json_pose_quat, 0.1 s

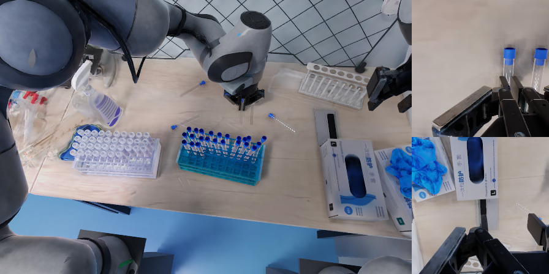R 373 -309 298, 0 0 -100, -1 100 0, 54. L 530 -33 15, -1 0 -100, 2 -100 -1, 10. Camera 73 -2 718, 42 10 -90, 12 -99 -6
{"right": {"position": [0.373, -0.309, 0.298], "rotation": [0.001, 0.004, -1.000, -0.002], "gripper": 0.054}, "left": {"position": [0.530, -0.033, 0.015], "rotation": [0.002, -1.000, -0.012, 0.005], "gripper": 0.010}}

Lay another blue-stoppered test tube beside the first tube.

{"right": {"rotation": [0.001, 0.004, -1.000, -0.001]}, "left": {"position": [0.533, -0.036, 0.016], "rotation": [-0.002, -1.000, -0.004, 0.001], "gripper": 0.000}}
